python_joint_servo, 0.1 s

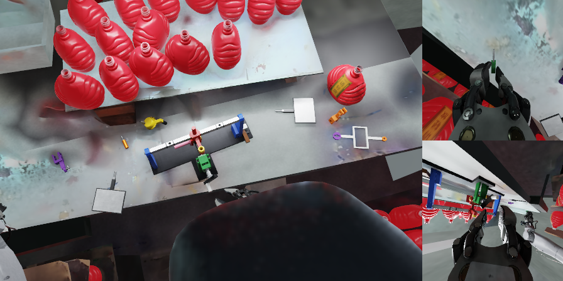R joints -106 -64 58 -125 83 3 -39, 301 -40 97, 65 44 -62, -68 70 -22, 27. L joints 74 -60 -107 -74 64 15 -61, 425 603 62, 38 32 -87, 63 -78 -2, 8. Camera 163 35 1042, 31 -8 -95, -26 -97 0
right.servo_j([-1.847, -1.119, 1.004, -2.174, 1.446, 0.051, -0.673])
right.gripper.move(0.027)
left.servo_j([1.292, -1.056, -1.865, -1.284, 1.110, 0.266, -1.067])
left.gripper.move(0.008)

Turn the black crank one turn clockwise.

right.servo_j([-1.831, -1.092, 0.949, -2.147, 1.291, 0.063, -0.627])
left.gripper.move(0.000)
